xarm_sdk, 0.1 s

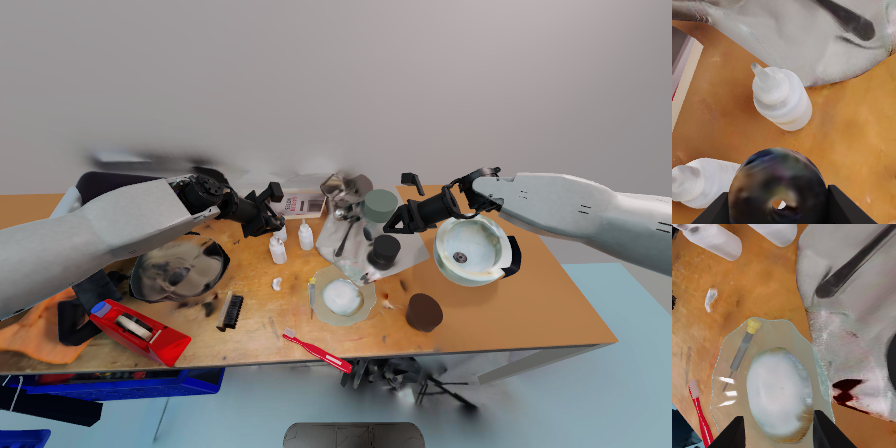R 537 -76 210, 15 70 -70, 47 -67 -57, 28. L 588 225 177, 37 -50 -78, -91 -38 -19, 40. Base. Head 0 48. Camera 157 58 656, 66 0 -75, 0 -100 0
right.set_servo_cartesian([537.3, -76.0, 210.3, -140.8, -25.4, 16.0])
right.set_gripper_position(264)
left.set_servo_cartesian([588.5, 225.2, 176.5, -166.4, -36.2, -75.5])
left.set_gripper_position(382)
base.move(0.0, 0.0, 0.0)
head.move(0.0, 48.5)

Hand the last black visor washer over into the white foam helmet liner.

right.set_servo_cartesian([526.6, -45.4, 206.7, -138.7, -25.0, 13.1])
right.set_gripper_position(270)
left.set_servo_cartesian([581.4, 199.6, 179.6, -162.7, -39.2, -81.6])
left.set_gripper_position(279)
